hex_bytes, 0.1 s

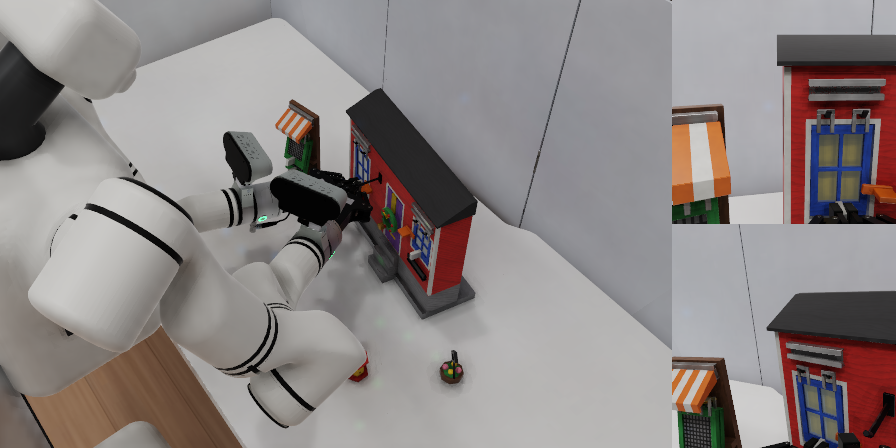R 32 852 865, 38 27 89, 91 7 -41, 0. L 30 890 911, 88 20 43, 44 0 -90, 6. Camera 989, 0 73 68, 100 0 0

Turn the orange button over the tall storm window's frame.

800800800800800800FFF800800800800800800F78
